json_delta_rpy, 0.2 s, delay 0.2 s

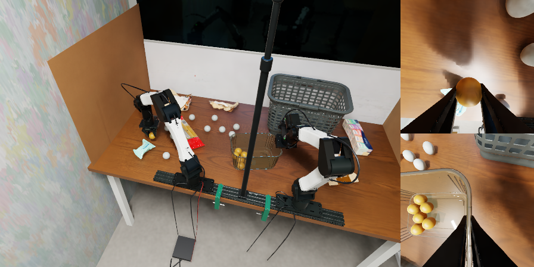R 282 -136 122, 47 25 -85, 27 -95 -13, 7. L 246 565 58, -4 -4 -100, 15 -99 3, 34. Camera -691 41 1022, 71 18 -68, 25 -97 0

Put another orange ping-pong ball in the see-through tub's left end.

{"right": {"position": {"x": -0.7, "y": 0.4, "z": 0.0}, "grip": 0.00}, "left": {"position": {"x": 0.3, "y": -20.7, "z": 3.8}, "rotation": {"roll": -0.2, "pitch": 0.1, "yaw": -0.2}, "grip": 0.27}}
